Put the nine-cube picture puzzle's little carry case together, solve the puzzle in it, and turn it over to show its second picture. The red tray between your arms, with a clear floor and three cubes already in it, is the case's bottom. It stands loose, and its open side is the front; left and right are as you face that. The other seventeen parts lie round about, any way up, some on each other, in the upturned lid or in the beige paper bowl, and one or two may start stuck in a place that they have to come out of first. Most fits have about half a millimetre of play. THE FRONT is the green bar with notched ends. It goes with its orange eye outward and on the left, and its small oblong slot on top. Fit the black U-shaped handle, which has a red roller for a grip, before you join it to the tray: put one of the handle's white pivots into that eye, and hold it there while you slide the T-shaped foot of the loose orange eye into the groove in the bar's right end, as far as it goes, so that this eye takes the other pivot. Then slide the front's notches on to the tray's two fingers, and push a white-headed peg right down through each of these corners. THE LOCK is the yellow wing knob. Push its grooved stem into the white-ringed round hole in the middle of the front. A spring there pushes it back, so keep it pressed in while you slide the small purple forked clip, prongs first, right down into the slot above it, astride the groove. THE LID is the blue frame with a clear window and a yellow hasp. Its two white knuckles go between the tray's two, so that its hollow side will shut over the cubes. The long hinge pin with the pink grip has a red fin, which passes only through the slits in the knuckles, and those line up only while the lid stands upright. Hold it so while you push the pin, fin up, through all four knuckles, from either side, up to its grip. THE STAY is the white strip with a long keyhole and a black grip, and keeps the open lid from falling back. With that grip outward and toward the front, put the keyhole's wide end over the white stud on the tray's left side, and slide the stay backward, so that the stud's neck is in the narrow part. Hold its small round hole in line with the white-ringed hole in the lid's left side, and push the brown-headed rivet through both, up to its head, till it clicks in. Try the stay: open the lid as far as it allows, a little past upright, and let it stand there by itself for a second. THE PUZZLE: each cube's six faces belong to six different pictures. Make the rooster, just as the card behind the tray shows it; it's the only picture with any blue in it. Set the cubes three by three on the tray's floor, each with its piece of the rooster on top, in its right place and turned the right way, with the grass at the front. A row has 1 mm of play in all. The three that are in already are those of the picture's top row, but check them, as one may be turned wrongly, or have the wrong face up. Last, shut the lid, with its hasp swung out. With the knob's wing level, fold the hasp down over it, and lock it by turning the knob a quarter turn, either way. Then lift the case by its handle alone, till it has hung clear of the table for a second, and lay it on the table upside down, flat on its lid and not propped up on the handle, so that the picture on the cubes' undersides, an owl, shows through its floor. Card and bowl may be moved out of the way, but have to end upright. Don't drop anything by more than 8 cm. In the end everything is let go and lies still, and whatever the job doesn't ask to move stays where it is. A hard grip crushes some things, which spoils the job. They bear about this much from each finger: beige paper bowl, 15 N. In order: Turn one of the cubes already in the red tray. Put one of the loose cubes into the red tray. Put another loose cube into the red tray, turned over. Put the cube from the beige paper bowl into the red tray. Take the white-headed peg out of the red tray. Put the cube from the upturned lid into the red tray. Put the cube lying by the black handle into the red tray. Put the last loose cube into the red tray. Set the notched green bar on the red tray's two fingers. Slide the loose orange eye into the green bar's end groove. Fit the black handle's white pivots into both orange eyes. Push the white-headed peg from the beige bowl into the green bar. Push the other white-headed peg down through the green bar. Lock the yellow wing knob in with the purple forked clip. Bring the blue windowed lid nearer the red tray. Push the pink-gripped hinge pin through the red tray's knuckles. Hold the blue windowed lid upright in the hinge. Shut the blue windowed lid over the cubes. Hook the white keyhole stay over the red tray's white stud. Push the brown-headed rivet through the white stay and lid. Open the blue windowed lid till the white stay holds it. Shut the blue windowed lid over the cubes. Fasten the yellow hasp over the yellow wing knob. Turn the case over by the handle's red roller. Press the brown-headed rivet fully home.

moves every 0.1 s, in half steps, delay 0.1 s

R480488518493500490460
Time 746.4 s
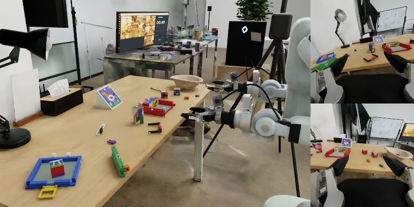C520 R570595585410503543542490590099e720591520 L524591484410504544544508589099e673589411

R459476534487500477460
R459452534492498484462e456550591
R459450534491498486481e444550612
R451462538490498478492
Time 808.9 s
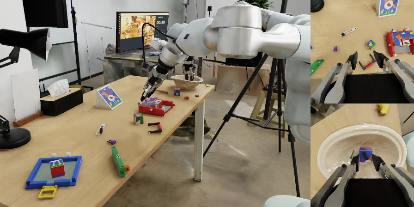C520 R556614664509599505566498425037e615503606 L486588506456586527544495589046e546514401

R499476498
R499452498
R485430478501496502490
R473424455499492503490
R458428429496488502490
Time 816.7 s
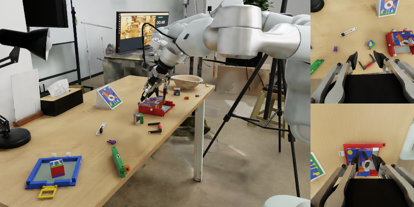C520 R507609573501600501591499458037e593504580 L486588506456586527544495589046e546514401

hold
R498500501 L518512520504510505490
R495500503 L538522540508520507490
R495500503 L553532544504524505493
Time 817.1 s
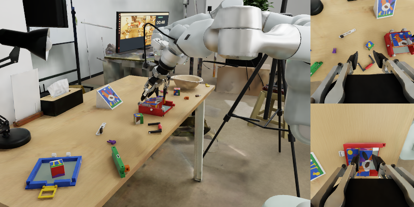C520 R506609573501600500591499458037e593505580 L489589511455583532551494586039e546516401

R496502502500498500514 L551530545505524506500
R498502501500498500510 L551530549506524508500
R498502501500500500507 L551532545504522505500e494504511
R502478504 L552532546503522507500e491504515
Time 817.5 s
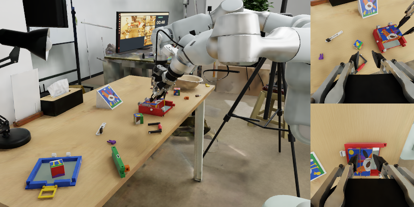C520 R506609574501600500591499458046e593504581 L498595520457579543564494576037e546519401

R506456508501498502500 L549528548505522511500
R503444512e522466519 L554532546505522506500
R518460534502500508500 L551532543503522507500
R531476548501500511500 L546528543504522509500
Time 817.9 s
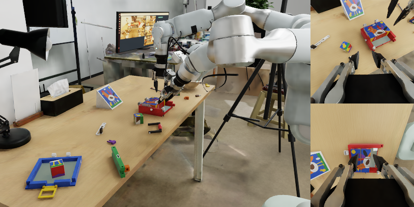C520 R507600577497600501591503459046e598500585 L506599530458574552576497565037e544521404

R541480560501500511500 L551530543506520508500
R527486534502500508500 L534522526504512505500
R527488534502500508500 L520514511500506500500
R532486545501498511500 L503502503
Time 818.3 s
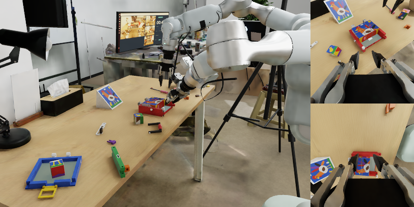C520 R513598586491600502591509459046e609494596 L512603536460571558582499558037e543523407

R539482561501500513500
R528488538502500508500
R529490535501498506500
R532486549501498511500e557478529
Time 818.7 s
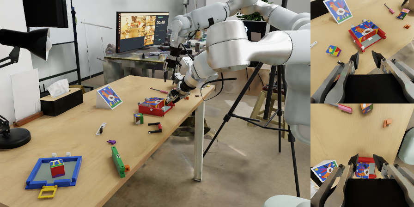C520 R519594596483599503590516459046e620491604 L513603536460571558582499558037e543523407

R537484562501500513500e565478532
R530488541502500508500
R523492531501500506500
R520492530
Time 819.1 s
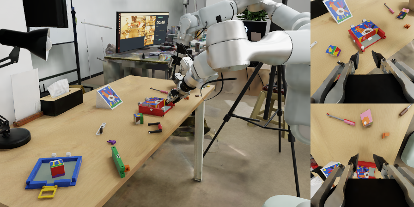C520 R525592606476597503588523459046e630489609 L513603536460571558582499557037e543523407

R521492532502500504500
R515492524503500505500
R513494518
R511496515499500503500
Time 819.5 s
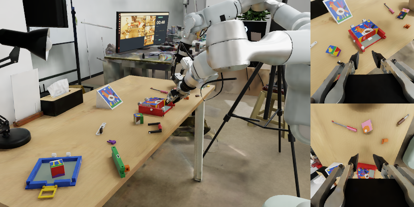C520 R528590611474596504587526459046e635488611 L513603536460571558582499557037e543523407

R509498514
R509498516501500502500
R509496514502500504500
R509496514
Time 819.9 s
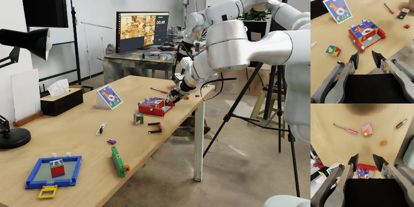C520 R529589614471596504587528459046e638489613 L513603536460571558582499557037e543523407

R506498508
R504500505
hold
hold
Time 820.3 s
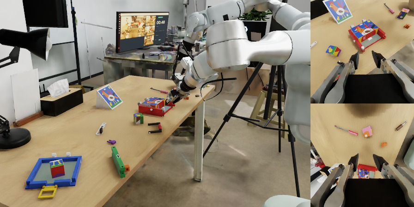C520 R530589615471596505587528459046e640489613 L513603536460571558582499557037e542523408

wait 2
L487514510
L472530521498500496500
L471536522
L471532518
L481526515
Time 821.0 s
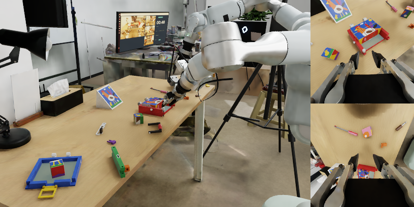C520 R530589615471596505587528459046e640489613 L508608541461572558582498557037e541525412

L485522511
L494512507502500499462
L498506501501500497462
L499504498501500497474
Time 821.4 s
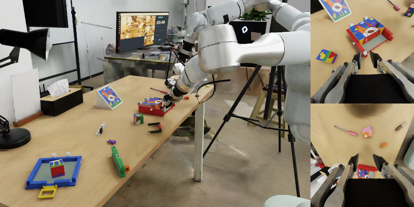C520 R530589615471596505587528459046e640489613 L506611543462572558582498557018e540526415

L498502496500500500490
L498502496500498500490
L498502496500498500490
L499478498
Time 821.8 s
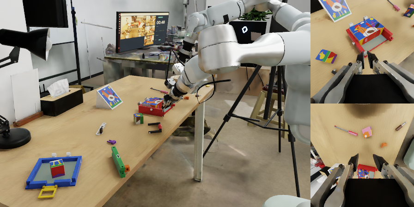C520 R530589615471596505587528459046e640489613 L506611543462572558582497557011e540525414

L499454498
L491444491492508510490
L487452482485516520490
L483472473482518524490e506468489
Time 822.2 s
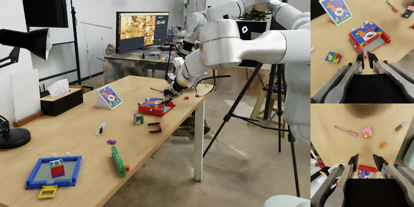C520 R530589615471596505587528459046e640489613 L505603540460573555585506553011e541521413

L486488469480520523490
L487496466479520521490
L485496467479520521490
L485498467477520522490e504444509
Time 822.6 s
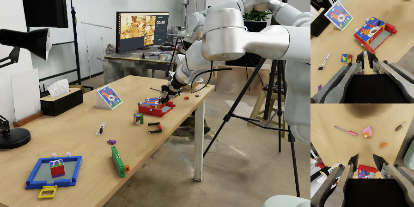C520 R530589615471596505587528459046e640489613 L502601535456574551588525539011e542516411

L486498469477520522490e505434515
L486498469477522522490
L487502466476520520490
L487502466476520520490e507444521
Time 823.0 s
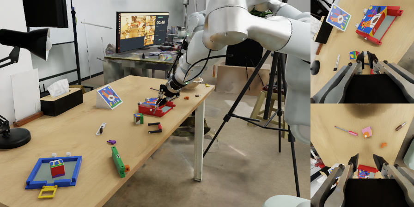C520 R530589615471596505587528459046e640489613 L498601528451575544587546518011e543504414

L487500471475522518490e509432529
L483500468473522519490
L481502464473520519490
L484504465475520518490e512440536
